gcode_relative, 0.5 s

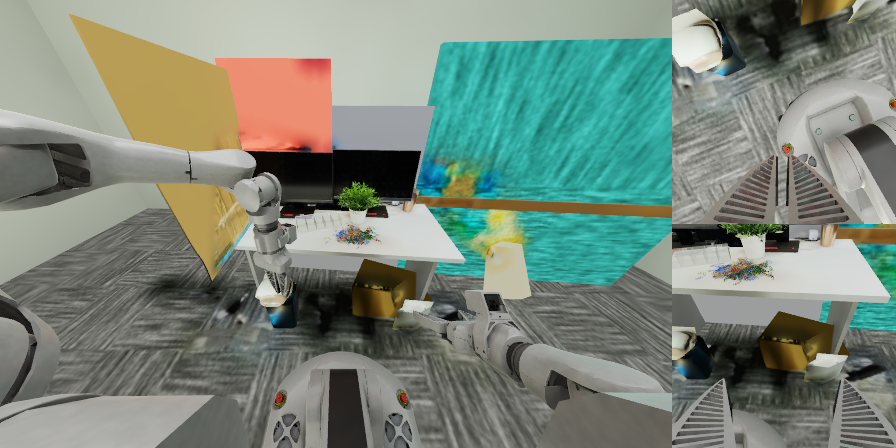R 198 -264 106, 74 3 -67, 2 -100 -2, 119. L 282 200 108, 0 0 -100, -40 -92 0, 10. Base. Camera -122 29 603, 85 -1 -52, 0 -100 0

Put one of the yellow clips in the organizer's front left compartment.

T2 G91 G1 X0.0 Y0.0 Z0.0 A0.0 B0.0 C0.0 S11.4
M100 (base) 24.1 -6.6 0.0
